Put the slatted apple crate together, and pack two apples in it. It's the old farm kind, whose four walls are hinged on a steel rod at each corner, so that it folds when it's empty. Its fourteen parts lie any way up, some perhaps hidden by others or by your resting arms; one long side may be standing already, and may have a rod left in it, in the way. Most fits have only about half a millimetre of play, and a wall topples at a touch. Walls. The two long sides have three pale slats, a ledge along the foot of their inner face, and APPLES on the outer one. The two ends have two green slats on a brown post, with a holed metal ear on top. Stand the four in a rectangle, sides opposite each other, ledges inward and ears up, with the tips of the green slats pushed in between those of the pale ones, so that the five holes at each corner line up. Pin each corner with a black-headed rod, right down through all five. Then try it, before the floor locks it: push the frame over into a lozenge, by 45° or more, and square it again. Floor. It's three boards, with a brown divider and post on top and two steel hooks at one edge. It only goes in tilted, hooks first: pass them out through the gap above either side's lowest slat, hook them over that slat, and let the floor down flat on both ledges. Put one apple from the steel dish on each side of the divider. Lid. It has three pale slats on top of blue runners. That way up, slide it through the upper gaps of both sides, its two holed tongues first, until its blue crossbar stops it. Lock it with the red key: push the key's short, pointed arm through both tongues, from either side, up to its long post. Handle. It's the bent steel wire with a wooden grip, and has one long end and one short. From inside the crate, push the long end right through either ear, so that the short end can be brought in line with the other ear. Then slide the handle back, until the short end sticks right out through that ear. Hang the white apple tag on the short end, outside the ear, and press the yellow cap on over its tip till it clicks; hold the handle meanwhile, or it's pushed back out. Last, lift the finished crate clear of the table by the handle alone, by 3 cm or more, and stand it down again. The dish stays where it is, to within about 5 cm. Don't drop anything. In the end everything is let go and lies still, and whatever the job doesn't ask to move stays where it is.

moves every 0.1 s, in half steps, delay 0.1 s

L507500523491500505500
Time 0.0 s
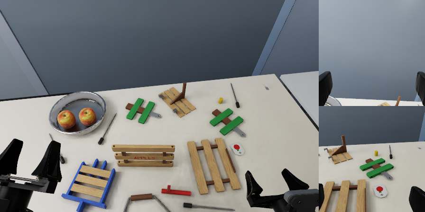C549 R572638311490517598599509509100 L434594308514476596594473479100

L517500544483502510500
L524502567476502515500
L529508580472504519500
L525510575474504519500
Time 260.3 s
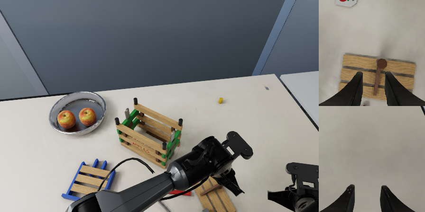C549 R598653299539580546591472470028 L546653315538590523548503412027

R514496498 L508518487496506504500
R510496501 L505514491496504504500
R506496503 L503510492
R504496502 L501510494
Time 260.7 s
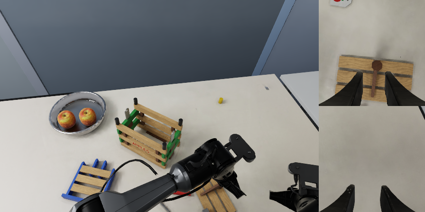C549 R599653298541580544590472467028 L547654314538590522546503411027

R504496502 L499510494
R504496504 L499512494
R504496504 L499510494
R502498504 L500506496
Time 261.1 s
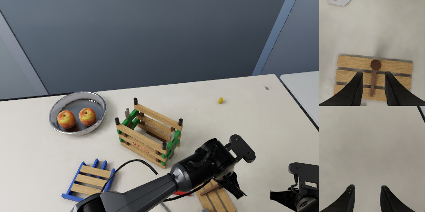C549 R599653298542580544590471467028 L547655314537590521545502411027

hold
hold
hold
hold
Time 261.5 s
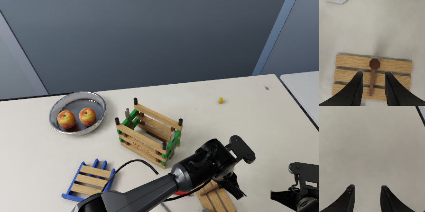C549 R600653298542579544590470467028 L547656313537591520545502411027

L506514503
L511526505
L513530506
L515528508
L515520508
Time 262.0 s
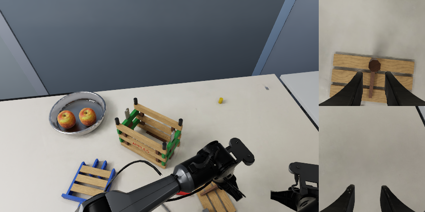C549 R600653299542579544590470467028 L548661313535592519545502411027

L515514510
L513506508
L513506508
L515508508
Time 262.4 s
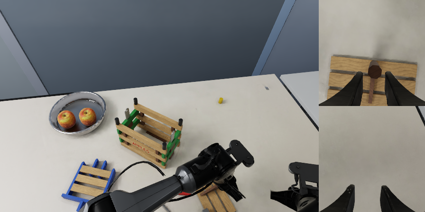C549 R600653299542579544590470467028 L549663314535592519545502411027

L515510508
L513510508
L511504505
L509500505
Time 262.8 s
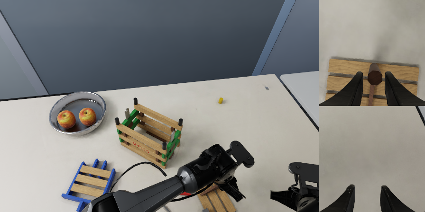C549 R600653299542579544590470467028 L550666314535592519545502411027

L507496505
L507496505
L507496505
L505496505
L506496503
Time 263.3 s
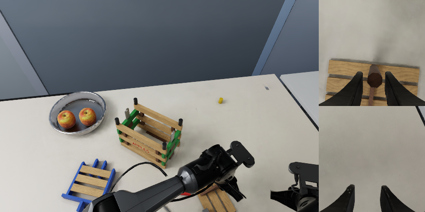C549 R600653299542579544590470467028 L550665315536591520545502411027

L504498502
hold
hold
hold
L500500500500500500479
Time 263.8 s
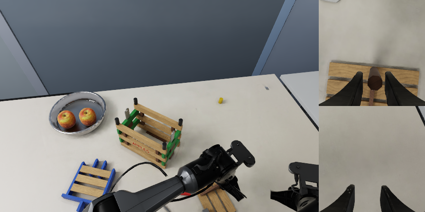C549 R600653299542579544590470467028 L551665315536591520545502411027

L500500500500500500479
L500500500500500500491
L500500500500500500491
L500500500500500500491
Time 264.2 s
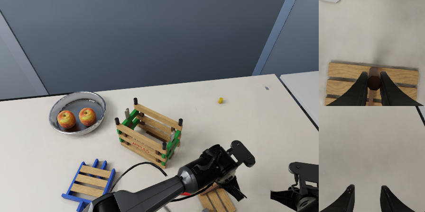C549 R600653299542579544590470467028 L551665315537591520545502411015

L498478500
L498456500
L495420505503504492490
L493392509506508485490
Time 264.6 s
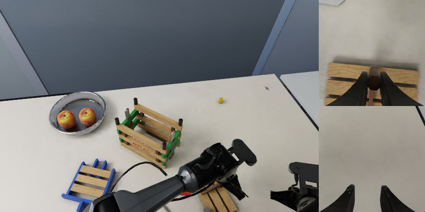C549 R600653299542579544590470467028 L552662315537591520545502410015

L486366513510510479490
L479344522513510473490
L471336523515506472490
L465340520517506472490
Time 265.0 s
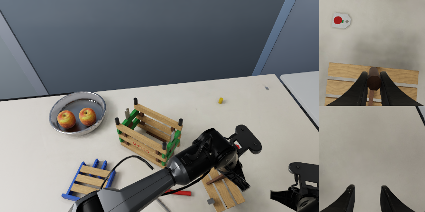C549 R600653299542579544590470467028 L551643317549584522540501408015

L458346515517502472490
L456348513518500470490
L450350510518496468490
L445348510516494466490
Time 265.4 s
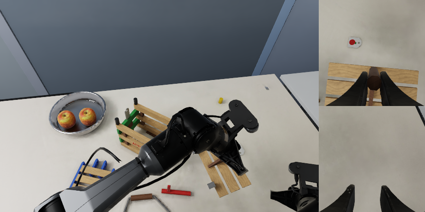C549 R600653299542579544590470467028 L545616319563572529539503408015

L437352507516490464490
L429354506514486463490
L419362503513482459490
L413366502511476457490
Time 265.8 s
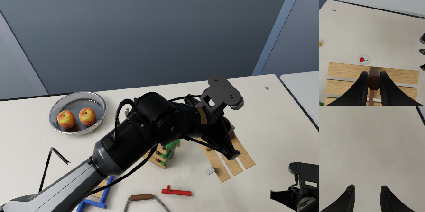C549 R600653299542579544590470467028 L535594320573557538545502411015

L409384506507472457490
L407400505503468454490
L408426511499468456490
L410444514497466455490
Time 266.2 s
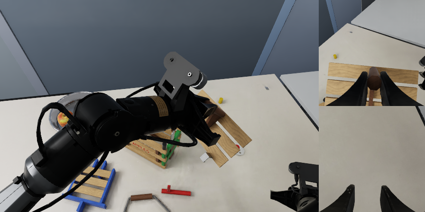C549 R600653299542579544590470467028 L523580320576541550557495418015

L411466522497464457490
L412482526497464457490
L419504537498464464490
L424520544501466470490
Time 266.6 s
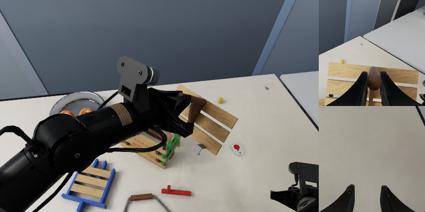C549 R600653299542579544590470467028 L510578323573527563568477431015

L433524543503470474490
L443532544506476483490
L449536542507478489490
L451542545509480493490
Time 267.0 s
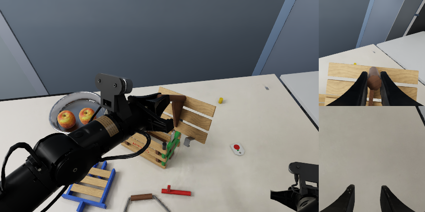C549 R600653299542579544590470467028 L500586330565521574576469443015

L462526534509484493490
L468530537510486499490
L469538541511488505490
L468554549511488509490
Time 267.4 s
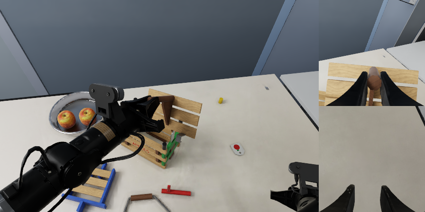C549 R600653299542579544590470467028 L494594336558517580580469449015

L475546539509490509490
L477550540509492511490
L479548542510494515490
L477550544510494517490
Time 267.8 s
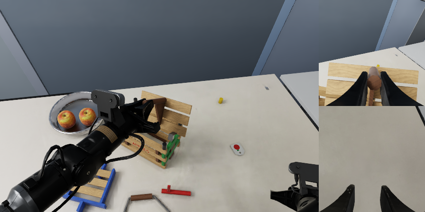C549 R600653299542579544590470467028 L491603342553519582584475452015

L482536532509496513490
L485528526509496511490
L487522523509498511490
L487520523509498511490
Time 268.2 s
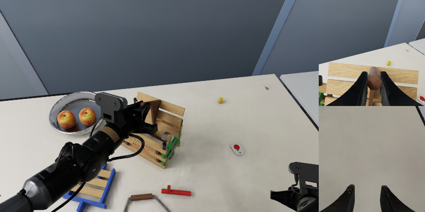C549 R600653299542579544590470467028 L489611347550521584587483453015

L488518519507498509490
L490514515507498509490
L490510513507498509490
L490508513507498509490
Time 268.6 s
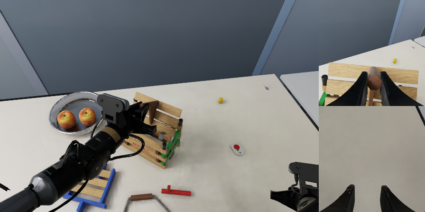C549 R600653299542579544590470467028 L488614349549522585587488453015

L488510515505498507490
L488510515505498507490
L490508513505498505490
L493504507506500503490
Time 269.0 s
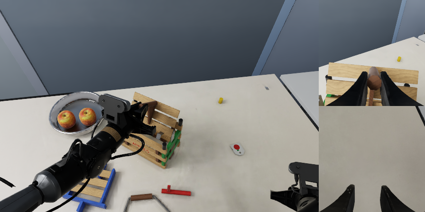C549 R600653299542579544590470467028 L487617351547523585588491453015

L493498505
L493496505
L493498505
L493498505
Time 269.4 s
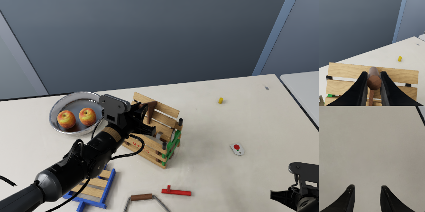C549 R600653299542579544590470467028 L487617351548522585588492453015

L496498504
hold
hold
hold
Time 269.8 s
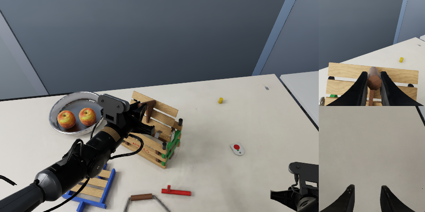C549 R600653299542579544590470467028 L486617352547521586588493453015

hold
L500500500500500502490
L498500500
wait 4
L500516500
L498530500
L498542500
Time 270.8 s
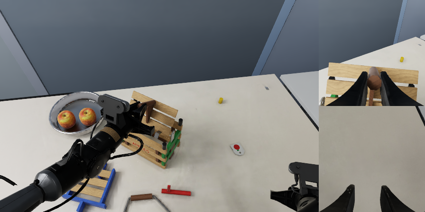C549 R600653299542579544590470467028 L486619352547522586588494453015

L500548502
L502546502
L502544502
L502542502
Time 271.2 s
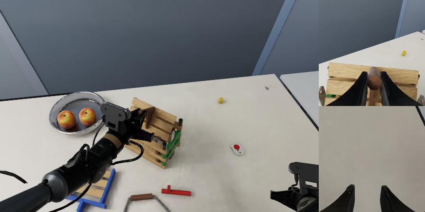C549 R600653299542579544590470467028 L486626352547523585588494453015

L502542502
L502544502
L502544500
L502528500
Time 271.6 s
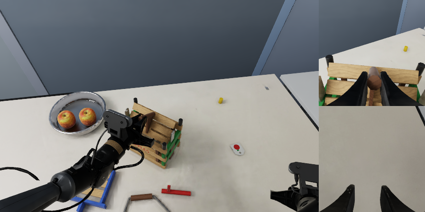C549 R600653299542579544590470467028 L485634352547523585588495453015

L502524500
L504522500
L504524500
L502520498
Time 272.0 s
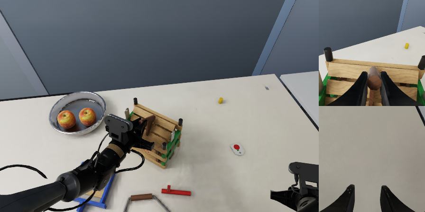C549 R600653299542579544590470467028 L485638352547522586588495453015

L502516498
L502516498
L502518498
L502520498
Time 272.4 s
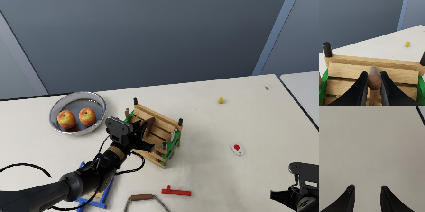C549 R600653299542579544590470467028 L485641353547522586588495453015

L502522498
L502516498
L502510498
L502504498
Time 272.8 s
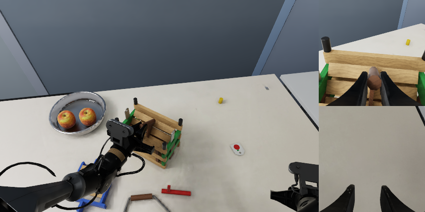C549 R600653299542579544590470467028 L485644353547522586588495453015

L502502496
L502502496
L502502496
hold
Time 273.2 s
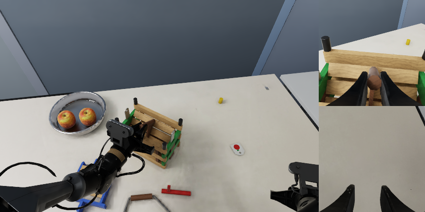C549 R600653299542579544590470467028 L485644352547522586588495453015

hold
hold
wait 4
L503502506491500507490
L505506511482500512490
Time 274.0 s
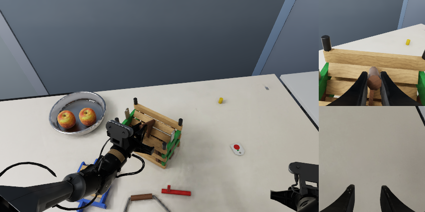C549 R600653299542579544590470467028 L485645352547523586588494453015

L510512515474500517490
L512510518470500519490
L514506518469500521490
L512506518469502521490
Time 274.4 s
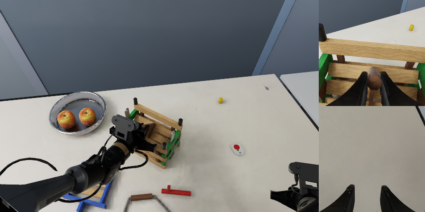C549 R600653299542579544590470467028 L487648355544538581589495454015

L510510517467502520490
L510518517466500518490
L508526515467500520490
L509528513467500522490
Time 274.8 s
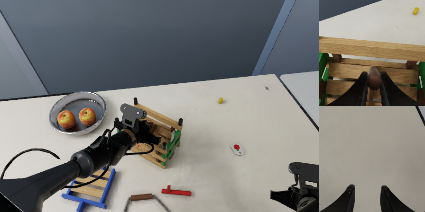C549 R600653299542579544590470467028 L489649358540555573589496454015

L509526513469500521490
L509524513469500521490
L507522511472500519490
L505520509474500517490
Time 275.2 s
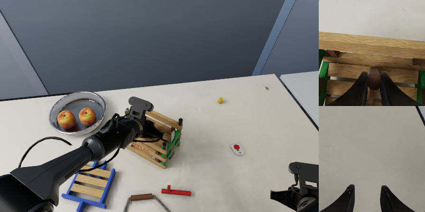C549 R600653299542579544590470467028 L491654361532572562590498456015

L503516506478502516490
L502514504480502514490
L502512502482502512490
L504512500482502512490
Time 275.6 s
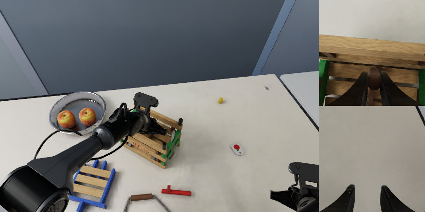C549 R600653299542579544590470467028 L492657363527580554590500456015

L502512498483502510490
L500508496487502507490
L499504494493502505490
L499500492
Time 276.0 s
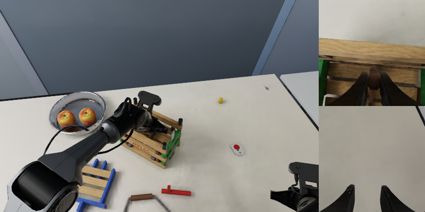C549 R600653299542579544590470467028 L492659364524583549590500455015

L501496494
L499496494
L499496494
L498496496
L498496496
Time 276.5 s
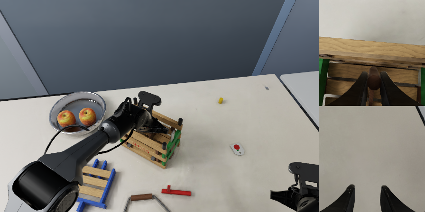C549 R600653299542579544590470467028 L492659364524584549590500455015

L498498496
hold
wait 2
L500506500498500502490
L502510500496500502490
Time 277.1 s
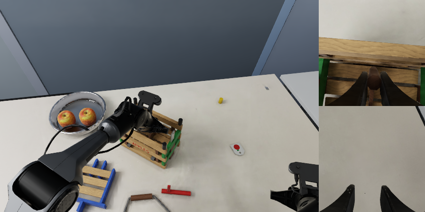C549 R600653299542579544590470467028 L492658364524584549590500455015

L502516502494500503490
L504522502492500503490
L504524502492500503490
L506526503491500505490
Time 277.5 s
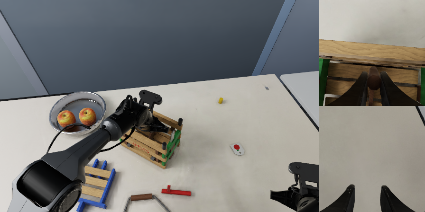C549 R600653299542579544590470467028 L493659364523585547589501455015

L506526503489500505490
L505524505487498507490
L505522505487500507490
L505522505485500506490
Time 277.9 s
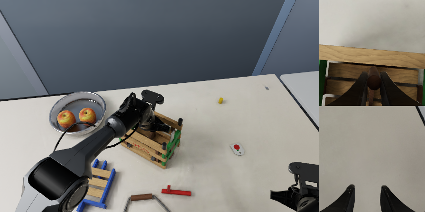C549 R600653299542579544590470467028 L493662365520589542589501455015

L504518502489498505490
L504516500494498501490
L502512498
L502512498
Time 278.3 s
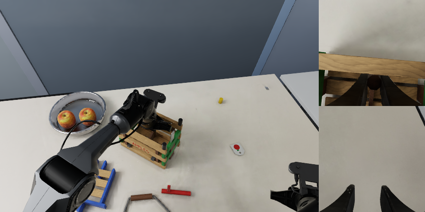C549 R600653299542579544590470467028 L494663366518590539589502455015

L502512498
L502512498
L502510498
L502510498
L502506498
L502504500
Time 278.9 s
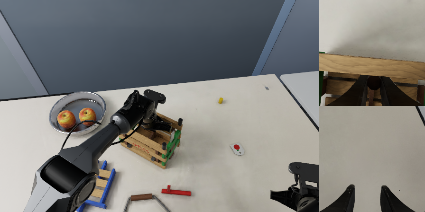C549 R600653299542579544590470467028 L494664366518591538589502455015

hold
hold
hold
hold
L500500500500500500514
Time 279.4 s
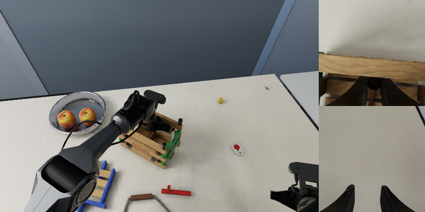C549 R600653299542579544590470467028 L494664366518591538589501455015

L500500500500500500514
L500500500500500500510
hold
hold
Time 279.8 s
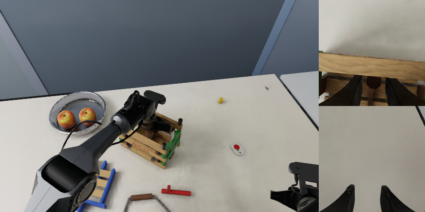C549 R600653299542579544590470467028 L494664366518591538590501456028

hold
L496488496
L493480491
L491472489
L491464487
L493468491
L495478493
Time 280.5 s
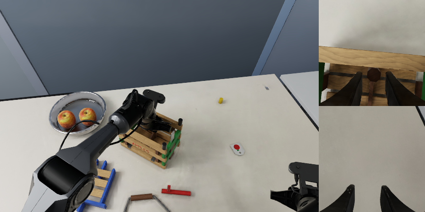C549 R600653299542579544590470467028 L493661364518591537590501456028

L496488496
L496492496
L496492496
L496492498
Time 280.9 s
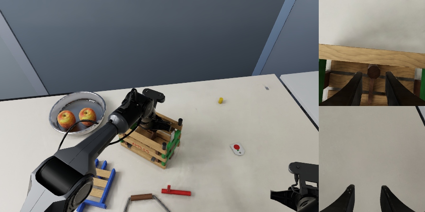C549 R600653299542579544590470467028 L493661364517591537590501456028

L498490500
L500492500
hold
hold
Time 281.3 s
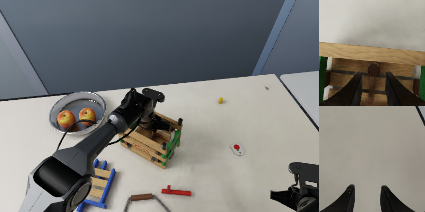C549 R600653299542579544590470467028 L493659364518591538590501456028

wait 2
L494476499502498498500
L488452497504496496500
L476424495507492493500
L468408496509492491500
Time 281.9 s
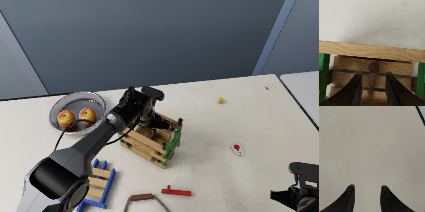C549 R600653299542579544590470467028 L492655363519590539590501456028

L449396502511490489500
L435390507512490487500
L416398516514492487518
L405408523515496490518
